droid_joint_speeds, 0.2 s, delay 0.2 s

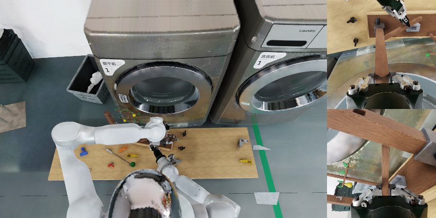R joints -54 70 -24 84 94 20 2, 487 75 224, 84 47 -26, -8 -39 -92, 14. L joints -31 -64 70 -108 36 -11 72, 497 -33 443, 48 -14 -87, 22 98 -3, 30. Camera 41 -41 1491, 47 1 -88, -3 -100 -2

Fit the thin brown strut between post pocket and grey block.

[-0.01, -0.02, 0.01, 0.01, 0.01, -0.01, -0.02, 1.00, 0.00, 0.00, 0.00, 0.00, 0.00, 0.00, 0.00, 1.00]
